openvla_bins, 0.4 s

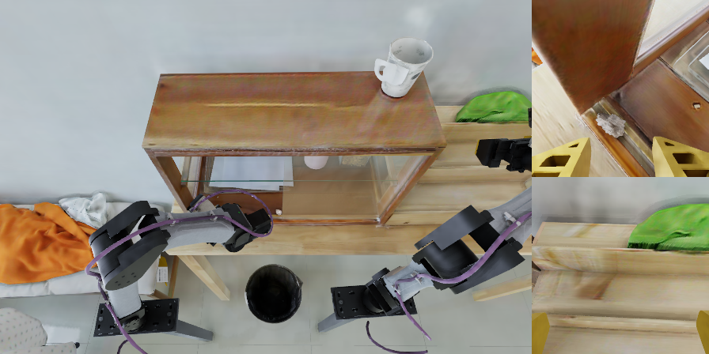R 532 -78 695, -4 -46 89, 100 -7 0, 93. L -168 119 900, -52 -18 84, 67 -69 26, 36. Camera 889, -3 -49 -87

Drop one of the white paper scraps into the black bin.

128 128 128 128 128 128 255 128 128 128 128 128 128 95
